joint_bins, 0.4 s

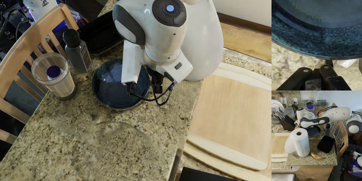R joints -10 45 12 -64 -5 107 -40, 752 -25 21, -3 6 -100, -62 78 7, 40. Camera 916 -320 641, -29 33 -90, 75 66 0

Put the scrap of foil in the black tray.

127 127 128 123 128 132 128 113
